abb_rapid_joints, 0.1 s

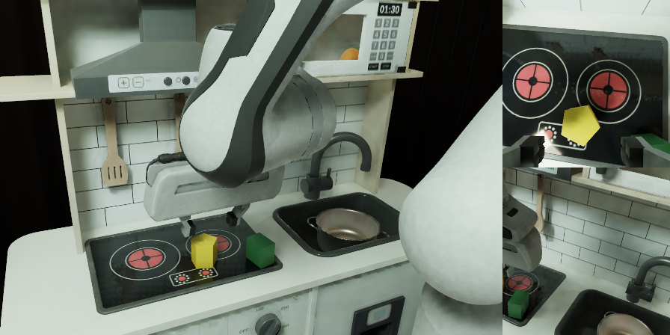R joints 16 -19 14 -170 9 163 59, 319 158 78, 18 7 -98, 12 -99 -5, 59. Camera -196 347 397, 83 -40 -39, -42 -91 4
MoveAbsJ [15.9,-18.6,13.8,-170.5,9.4,163.0,59.2], vmax, fine, tool0;
g_MoveTo 58.6;

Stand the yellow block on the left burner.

MoveAbsJ [16.7,-16.5,13.3,-170.3,11.3,164.9,58.2], vmax, fine, tool0;
g_MoveTo 59.6;
